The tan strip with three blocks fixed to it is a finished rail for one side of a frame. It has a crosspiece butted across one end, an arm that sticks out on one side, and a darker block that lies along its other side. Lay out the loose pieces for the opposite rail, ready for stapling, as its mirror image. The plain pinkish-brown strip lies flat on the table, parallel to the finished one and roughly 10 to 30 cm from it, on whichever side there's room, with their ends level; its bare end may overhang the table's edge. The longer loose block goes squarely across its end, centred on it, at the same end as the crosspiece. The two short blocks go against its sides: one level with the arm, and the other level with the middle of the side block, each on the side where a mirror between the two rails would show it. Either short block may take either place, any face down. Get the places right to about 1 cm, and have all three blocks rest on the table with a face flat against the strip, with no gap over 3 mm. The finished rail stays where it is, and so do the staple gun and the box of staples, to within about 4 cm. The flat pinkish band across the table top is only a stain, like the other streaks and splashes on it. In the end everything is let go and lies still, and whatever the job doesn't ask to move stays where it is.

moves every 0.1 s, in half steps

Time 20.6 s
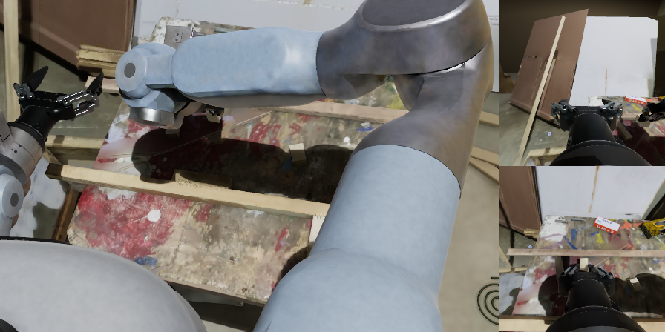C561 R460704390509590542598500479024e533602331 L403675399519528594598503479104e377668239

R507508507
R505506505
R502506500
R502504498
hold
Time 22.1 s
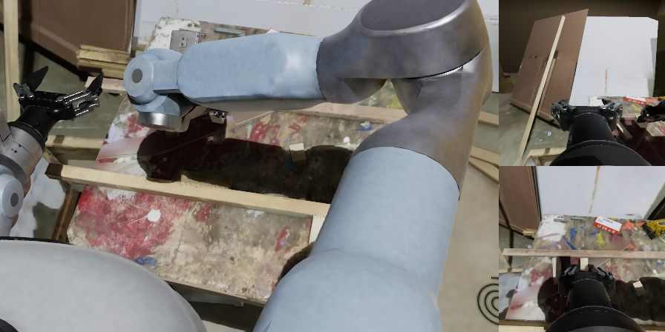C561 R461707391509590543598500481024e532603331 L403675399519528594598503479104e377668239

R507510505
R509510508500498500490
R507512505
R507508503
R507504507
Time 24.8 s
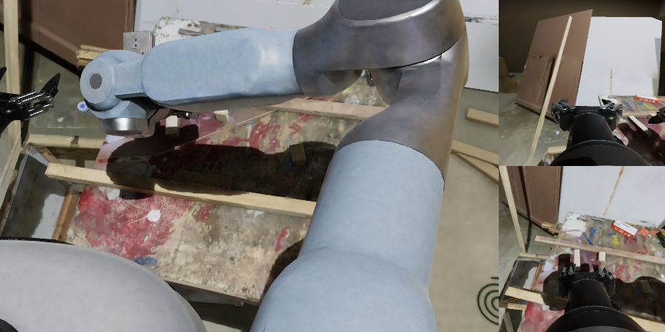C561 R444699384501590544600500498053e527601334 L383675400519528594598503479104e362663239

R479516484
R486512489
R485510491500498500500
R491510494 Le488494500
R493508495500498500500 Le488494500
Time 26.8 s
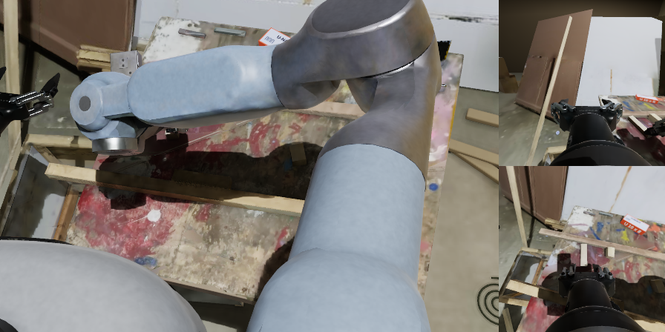C561 R438705382500590544600499501053e522605334 L383675400519528594598503479104e360662239

R497506504
R497508504
R499512504
R499512506e501518494
R497508506e501518494
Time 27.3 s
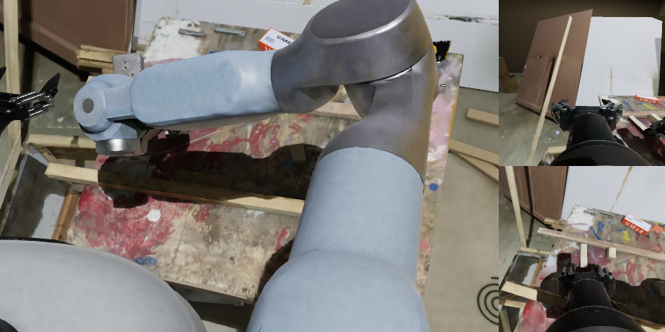C561 R438708383500590544600499502053e521607334 L383675400519528594598503479104e360662239

R497508504
R498508508
R499510506
R497510506
R497508504
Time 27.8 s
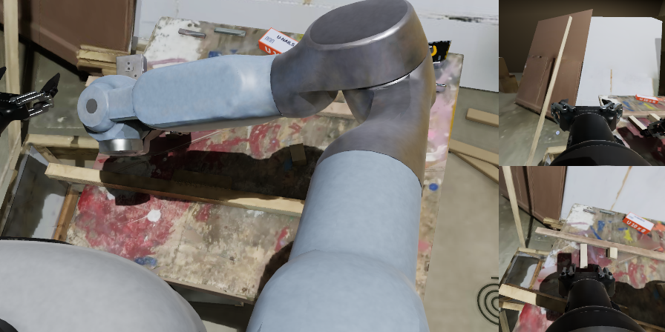C561 R439710384500590544600499501053e521609333 L383675400519528594598503479104e360662239

R498504502
Re503510496
Re503510496
hold
hold
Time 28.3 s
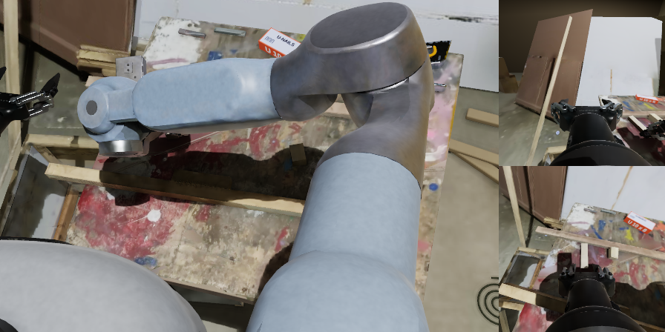C561 R438710384500590544600499501053e521610333 L383675400519528594598503479104e360662239

hold
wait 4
R500500500500500500460
R500500500500500500460
R500500500500500500460
R500500500500500500476
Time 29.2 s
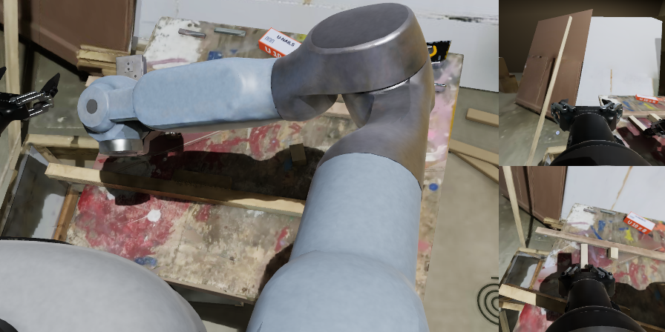C561 R438710384500590544600500501022e521610333 L383675400519528594598503479104e360662239

R500500500500500500479
R500500500500500500479
R500500500500500500479
R500488500
R500476500
R496466501
R496464499
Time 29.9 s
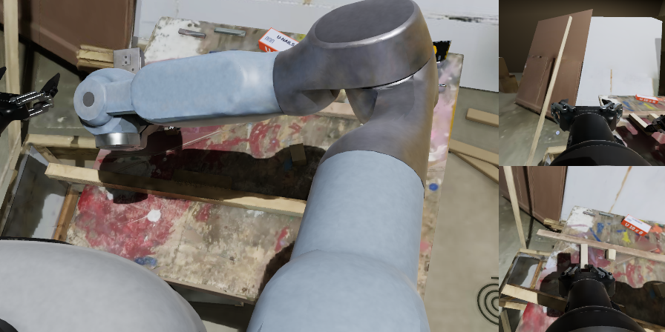C561 R439706385500590544600499501022e523608333 L383675400519528594598503479104e360662239

R511448498
R523432496
R544452496500502502490e551480488
R556482493e559492479
R567498489500504500490
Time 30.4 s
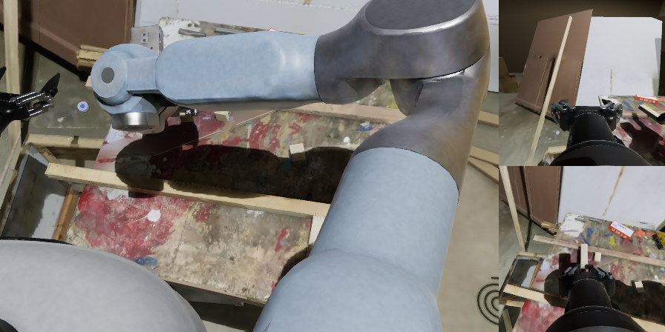C561 R450696384501590544600500499022e534603330 L383675400519528594598503479104e360662239

R539498489
R541498490
R556498493500502500490
R573500492500504500490
R540498492
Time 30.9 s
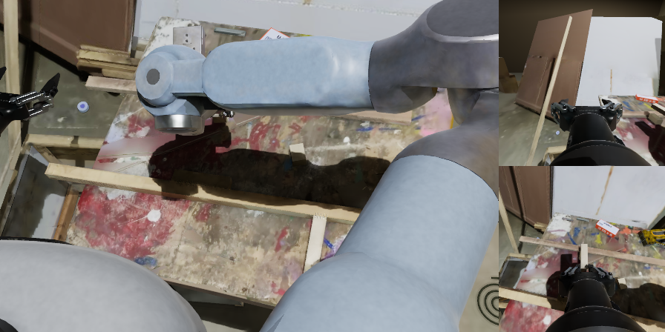C561 R465697383502590544600500496022e546601324 L383675400519528594598503479104e360662239

R542498492500502500490
R554496492
R573500492500504500490
R542500492
R540498492500502500490
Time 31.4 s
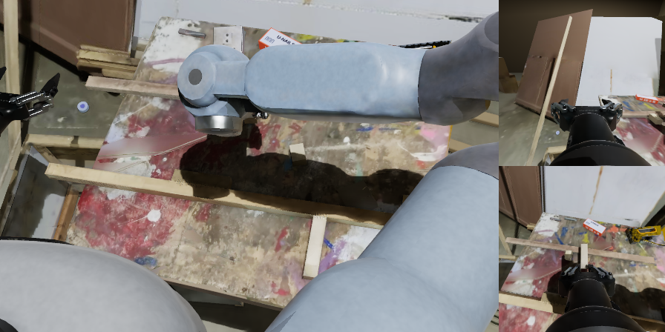C561 R478697381503590544600500493022e556599317 L383675400519528594598503479104e360662239

R554496492
R573500494500504500490
R542500494
R542498492500502500490
R554496492500502500490
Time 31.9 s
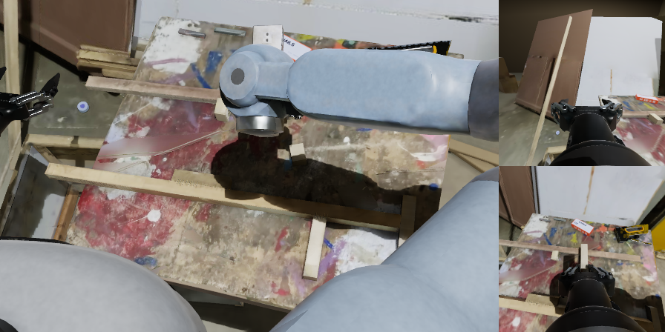C561 R493696380504590543599500490022e565597309 L383675400519528594598503479104e360662239

R573500492e543504447
R542498494500502500490e528508463
R540500492
R553498492500502502490
R573500494500506500490
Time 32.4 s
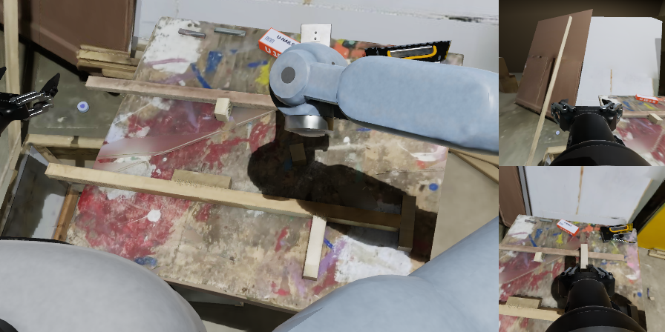C561 R507696379506590543599500487022e573596299 L383675400519528594598503479104e360662239

R542500494
R542498494500502500490e519502465
R556498495500502500490e523502454
R571500493500506500490
R544500496
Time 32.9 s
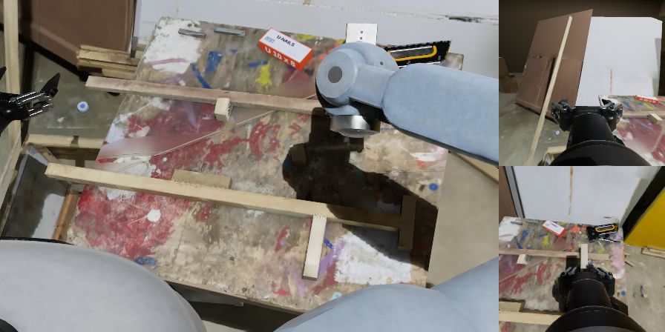C561 R523696377508590543599499483022e579595287 L383675400519528594598503479104e360662239

R545498497
R556500495500502502490
R575500494500506500490
R547500497
R547502497500504500490
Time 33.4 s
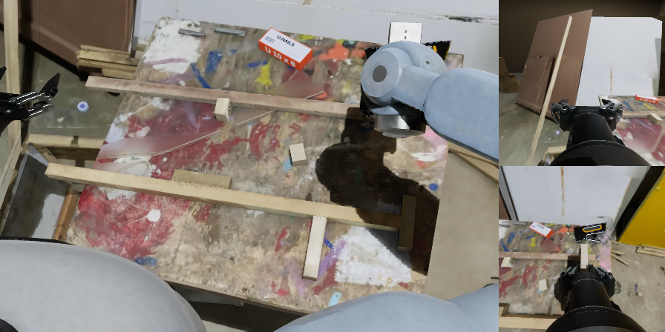C561 R537697376508590543598500481022e583593279 L383675400519528594598503479104e360662239

R556504497
R566506495500504498490e512502462
R545504497e507504473
R529514498502502502490
R523520498
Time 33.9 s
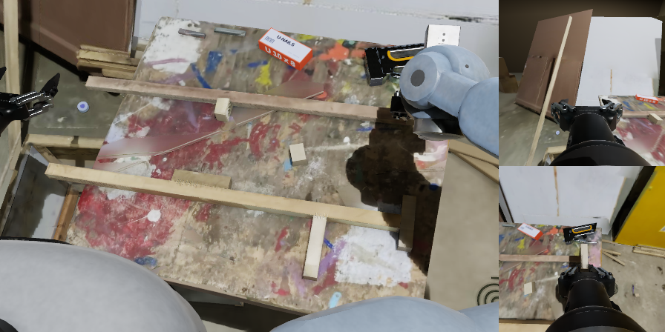C561 R548698375509590543598500479022e584592272 L383675400519528594598503479104e360662239

R524524494
R515522497
R513516498
R509512498
R509512498
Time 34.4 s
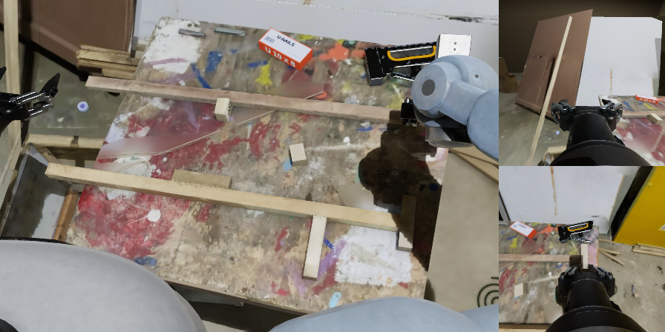C561 R552702375509590543598500479022e584593272 L383675400519528594598503479104e360662239

R509512498
R509510498
R507510497
R504508499500502500490
R502506498
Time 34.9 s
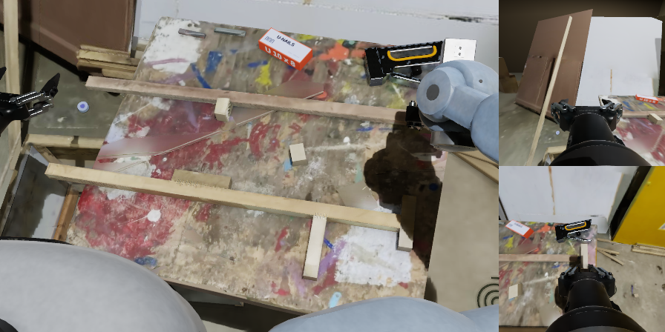C561 R554704375510590543598500478022e584593271 L383675400519528594598503479104e360662239

hold
R496502499
R496502499
R496502499
R496502499
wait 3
R498504502
R496508501
R496512499
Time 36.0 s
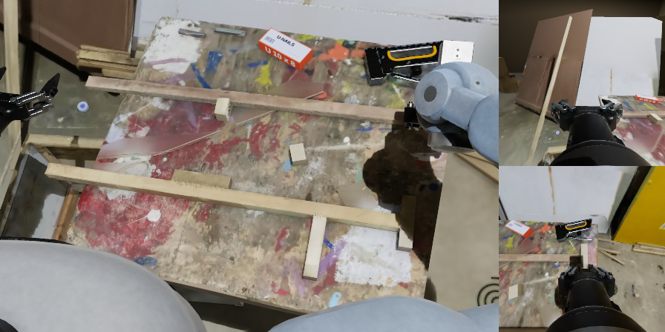C561 R553706375509590543598500478022e584594272 L383675400519528594598503479104e360662239

R496512499
R498512500
R498512502
R498512500
R496510501
